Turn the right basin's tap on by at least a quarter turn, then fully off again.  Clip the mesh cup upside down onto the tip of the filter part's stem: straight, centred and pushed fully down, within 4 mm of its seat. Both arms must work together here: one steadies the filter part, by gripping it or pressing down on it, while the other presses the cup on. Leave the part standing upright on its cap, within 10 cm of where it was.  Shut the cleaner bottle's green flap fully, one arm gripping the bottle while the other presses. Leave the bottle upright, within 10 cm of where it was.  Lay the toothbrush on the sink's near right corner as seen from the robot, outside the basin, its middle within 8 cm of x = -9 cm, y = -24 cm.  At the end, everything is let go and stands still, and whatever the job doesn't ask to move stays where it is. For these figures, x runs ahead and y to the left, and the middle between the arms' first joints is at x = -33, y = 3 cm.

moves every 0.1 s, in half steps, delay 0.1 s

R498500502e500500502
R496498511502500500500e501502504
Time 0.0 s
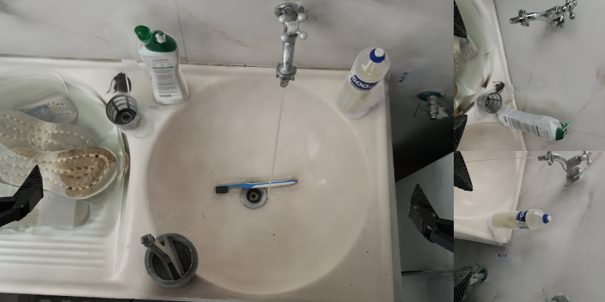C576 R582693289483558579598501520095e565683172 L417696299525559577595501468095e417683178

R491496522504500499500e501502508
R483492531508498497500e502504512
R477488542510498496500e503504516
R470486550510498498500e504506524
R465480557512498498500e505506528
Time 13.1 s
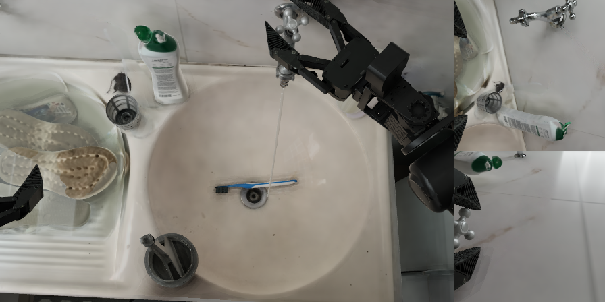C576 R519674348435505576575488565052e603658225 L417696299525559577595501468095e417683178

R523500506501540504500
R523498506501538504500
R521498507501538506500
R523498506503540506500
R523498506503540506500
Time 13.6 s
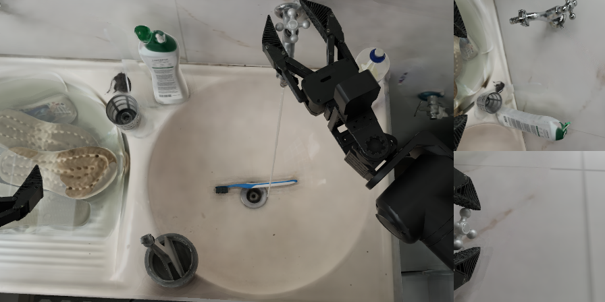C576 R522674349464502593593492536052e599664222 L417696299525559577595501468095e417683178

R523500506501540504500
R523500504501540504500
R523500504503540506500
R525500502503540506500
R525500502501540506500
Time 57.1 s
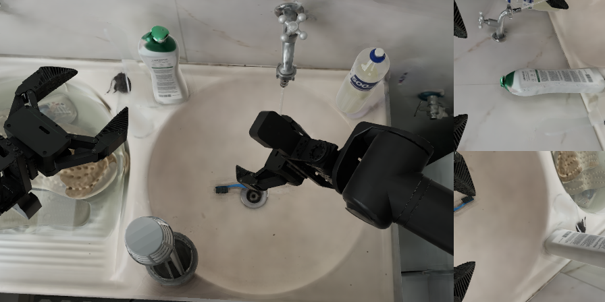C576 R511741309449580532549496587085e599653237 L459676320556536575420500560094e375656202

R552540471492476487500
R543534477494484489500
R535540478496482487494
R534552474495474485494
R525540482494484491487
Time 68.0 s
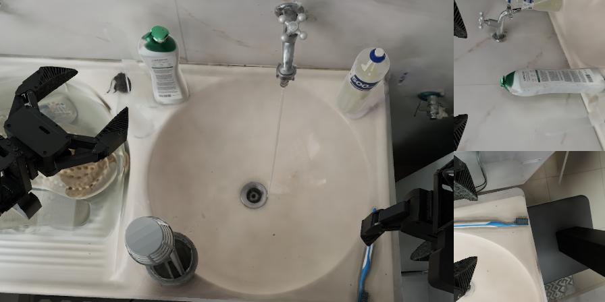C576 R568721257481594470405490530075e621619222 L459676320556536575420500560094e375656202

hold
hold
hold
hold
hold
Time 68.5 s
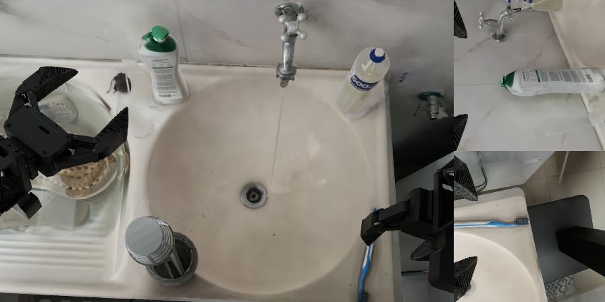C576 R568721257481594471405490530075e621619222 L459676320556536575420500560094e375656202

hold
hold
hold
hold
hold
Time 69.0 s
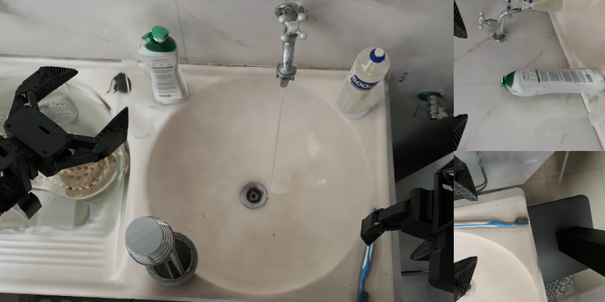C576 R568721257481594471405490530075e621619222 L459676320556536575420500560094e375656202

done
